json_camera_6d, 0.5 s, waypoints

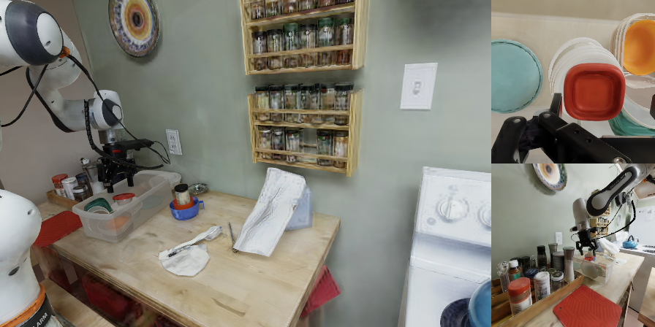R -450 96 997, 9 99 14, -38 16 -91, 88. Camera 524, -8 -93 -35
{"arm": {"position": [-0.450, 0.096, 0.997], "rotation": [0.920, -0.030, -0.391, -0.381, 0.160, -0.910], "gripper": 0.088}}

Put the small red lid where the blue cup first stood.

{"arm": {"position": [-0.447, 0.123, 1.010], "rotation": [0.922, -0.019, -0.387, -0.379, 0.163, -0.911], "gripper": 0.088}}
